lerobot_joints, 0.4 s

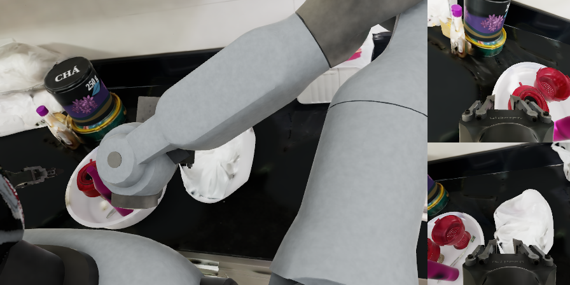R joints -134 -74 106 133 158 34 76, 374 47 178, 63 17 -76, 1 -98 -22, 30. L joints 154 -34 -110 -134 -110 40 -19, 369 394 140, 68 -13 -72, 5 -97 22, 29. Camera -47 -222 700, 62 28 -73, 13 -96 -26
{"right_j1.pos": -134.3, "right_j2.pos": -73.6, "right_j3.pos": 105.5, "right_j4.pos": 132.9, "right_j5.pos": 157.9, "right_j6.pos": 34.3, "right_j7.pos": 75.7, "right_grip.pos": 29, "left_j1.pos": 154.0, "left_j2.pos": -34.5, "left_j3.pos": -109.7, "left_j4.pos": -133.9, "left_j5.pos": -110.0, "left_j6.pos": 39.7, "left_j7.pos": -19.1, "left_grip.pos": 29}

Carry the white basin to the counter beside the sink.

{"right_j1.pos": -140.4, "right_j2.pos": -84.9, "right_j3.pos": 107.8, "right_j4.pos": 126.2, "right_j5.pos": 155.4, "right_j6.pos": 40.3, "right_j7.pos": 80.7, "right_grip.pos": 28, "left_j1.pos": 157.4, "left_j2.pos": -35.2, "left_j3.pos": -112.1, "left_j4.pos": -133.8, "left_j5.pos": -114.1, "left_j6.pos": 41.1, "left_j7.pos": -20.7, "left_grip.pos": 28}
